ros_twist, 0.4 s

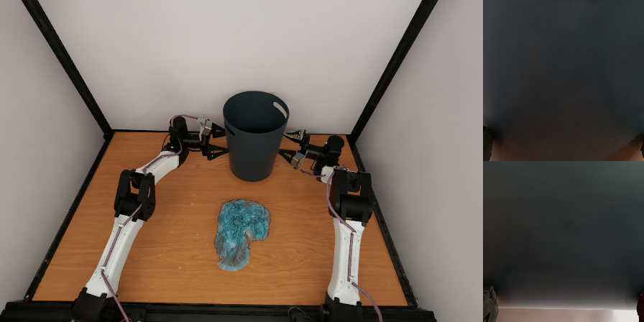R 576 -216 139, 31 95 4, 6 -6 100, 90. L 577 5 139, 0 -100 0, -100 0 5, 90. Camera -55 -56 811, 63 0 -78, 2 -100 1

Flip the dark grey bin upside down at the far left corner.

right_twist: {linear: {x: -0.022, y: 0.034, z: 0.097}, angular: {x: 0.03, y: 0.41, z: 0.06}}
right_gripper: {position: 0.090}
left_twist: {linear: {x: -0.012, y: 0.025, z: 0.103}, angular: {x: -0.06, y: 0.40, z: -0.05}}
left_gripper: {position: 0.090}
